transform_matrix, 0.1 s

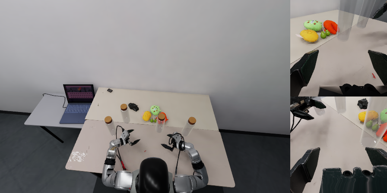R 269 -88 124, 40 79 -46, 85 -51 -14, 82. L 299 123 106, 56 -80 -22, -81 -58 7, 82. Camera -86 37 1017, 64 3 -77, 6 -100 0
right matrix: 0.348 0.849 0.399 0.269 0.333 -0.509 0.793 -0.088 0.876 -0.143 -0.460 0.124; gripper: 0.082
left matrix: 0.183 -0.811 0.556 0.299 -0.140 -0.581 -0.802 0.123 0.973 0.069 -0.220 0.106; gripper: 0.082

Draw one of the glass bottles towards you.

left matrix: 0.162 -0.692 0.703 0.306 -0.091 -0.720 -0.688 0.144 0.983 0.048 -0.180 0.124
